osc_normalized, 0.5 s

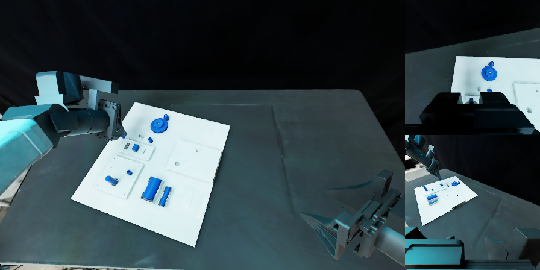R 298 -198 161, 69 49 -53, 58 -81 0, 73. L 507 287 81, 60 -15 -78, -25 -97 0, 7. Camera 238 19 530, 51 4 -86, 3 -100 -3

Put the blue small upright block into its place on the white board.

[0.000, 0.000, 0.000, 0.000, 0.000, 0.000, -0.98, -0.048, 0.016, -0.143, -0.018, 0.055, -0.015, 1.00]
